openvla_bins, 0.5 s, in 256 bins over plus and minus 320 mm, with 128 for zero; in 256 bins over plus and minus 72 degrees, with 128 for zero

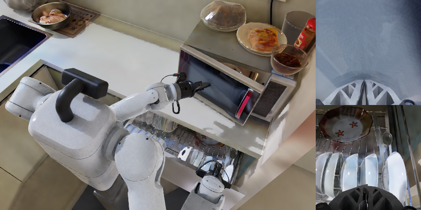R 254 309 1049, 31 -3 95, 88 38 -28, 0. L 225 -88 1037, 90 -21 37, 34 -18 -92, 0. Camera 951, 0 -59 -81

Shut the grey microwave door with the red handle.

124 134 123 128 128 128 0 135 122 132 128 126 125 2
